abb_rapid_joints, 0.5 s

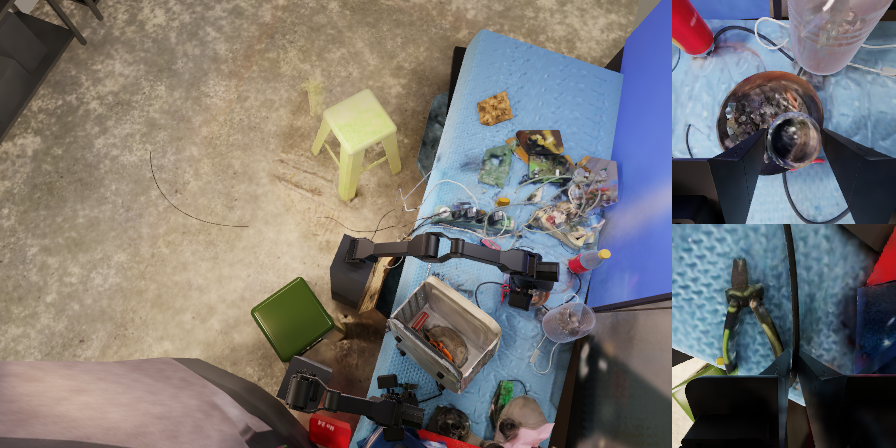R joints 9 89 50 -38 -2 -19, 288 -178 29, 21 7 -98, 47 -88 4, 4. L joints 11 134 122 -49 4 9, 562 328 96, 49 2 -87, 2 -100 -1, 46. Camera 72 -128 1578, -11 27 -96, 92 38 0
T_ROB_R: MoveAbsJ [8.7,88.9,49.5,-38.2,-2.3,-18.9], vmax, fine, tool0;
T_ROB_R: g_MoveTo 4.3;
T_ROB_L: MoveAbsJ [11.3,134.1,121.7,-48.9,4.5,8.8], vmax, fine, tool0;
T_ROB_L: g_MoveTo 46.2;

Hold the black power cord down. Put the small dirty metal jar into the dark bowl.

T_ROB_R: MoveAbsJ [8.8,88.9,49.5,-38.3,-2.3,-18.9], vmax, fine, tool0;
T_ROB_R: g_MoveTo 14.6;
T_ROB_L: MoveAbsJ [11.0,135.9,124.5,-49.3,3.6,8.0], vmax, fine, tool0;
T_ROB_L: g_MoveTo 0.0;
